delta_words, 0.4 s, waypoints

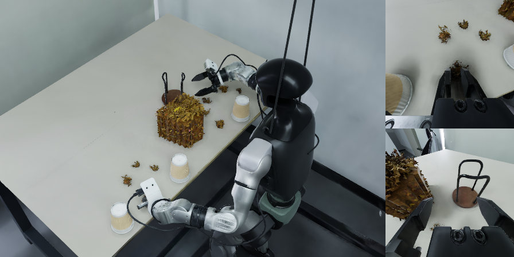R 17 1046 1190, -92 37 -13, -13 3 99, 82. L -146 1135 745, -42 59 69, 85 0 53, 17. Camera 1145, 0 73 68, 100 0 0

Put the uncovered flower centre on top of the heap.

R right 0 L up 7 tipaway 0 close 3
